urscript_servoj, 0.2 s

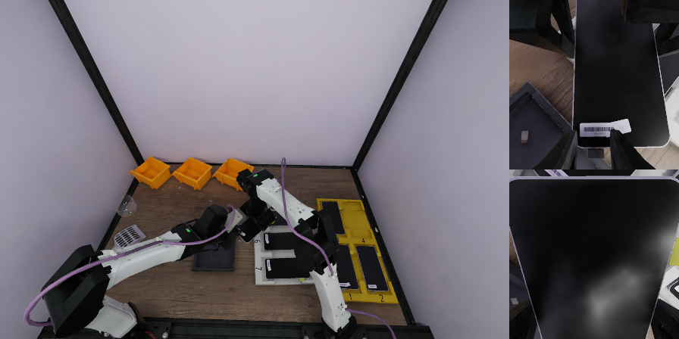R joints 35 126 115 -78 0 80, 351 -59 103, -1 0 -100, -71 -70 1, 76. L joints -43 89 53 -8 2 1, 305 17 117, 49 -51 -71, -71 -70 1, 22. Camera -83 -48 859, 69 0 -73, 2 -100 1
servoj([0.6109, 2.2046, 2.0101, -1.3663, -0.0026, 1.3930]) # right
rq_move(34) # right
servoj([-0.7567, 1.5600, 0.9238, -0.1442, 0.0434, 0.0228]) # left
rq_move(191) # left

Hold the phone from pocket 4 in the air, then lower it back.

rq_move(154) # right
servoj([-0.7528, 1.5114, 0.8668, -0.1673, 0.0489, 0.0239]) # left
